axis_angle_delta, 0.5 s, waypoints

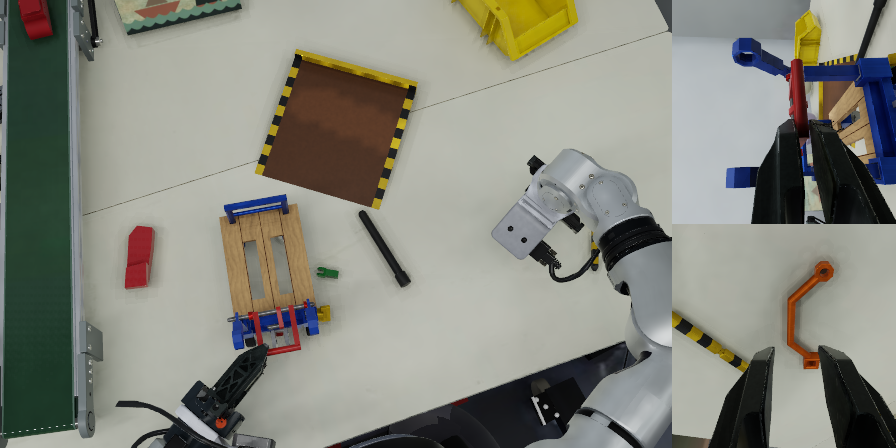R 311 -327 61, 12 -16 -98, 88 47 3, 25. L 237 69 132, 54 -84 -1, -2 0 -100, 7. Camera 78 37 947, 32 -11 -94, -33 -94 0

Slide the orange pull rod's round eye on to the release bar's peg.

right position: 0.4 -0.6 -4.4; rotation: 0.01 1.00 0.04 1.0; gripper: 2.4
left position: 0.0 0.0 0.0; rotation: 0.77 -0.52 -0.37 0.1; gripper: 0.0
